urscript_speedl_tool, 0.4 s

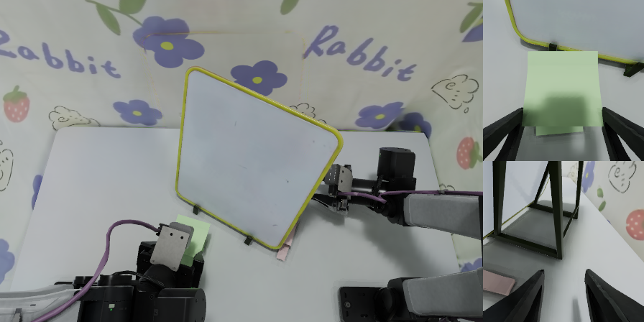R 153 647 200, -91 34 23, 21 -11 97, 40. L -130 625 52, 18 81 56, 96 -2 -29, 75. Camera 710, -1 93 38, 100 1 0

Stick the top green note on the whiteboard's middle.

speedl(in_tool([0.001, 0.001, 0.000, 0.00, 0.00, 0.01]), a=5) # right
rq_move(151) # right
speedl(in_tool([0.095, 0.029, -0.009, -0.12, 0.39, 0.07]), a=5) # left
rq_move(46) # left
